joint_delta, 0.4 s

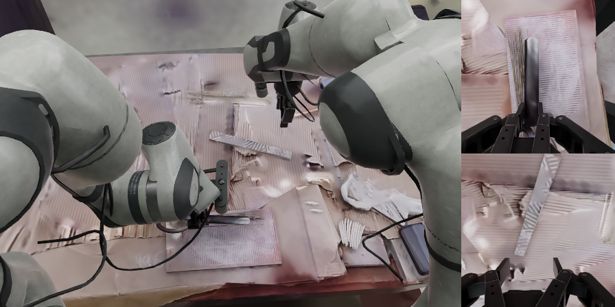R joints 53 28 -42 -109 23 132 -92, 620 -146 164, 8 0 -100, 100 1 8, 70. L joints -52 -2 17 -163 -32 168 90, 331 91 80, 5 -20 -98, -99 8 -7, 24. Camera -113 46 838, 66 -3 -75, -5 -100 0

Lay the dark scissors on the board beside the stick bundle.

R500500500500500500500499 L412544428491247563612476
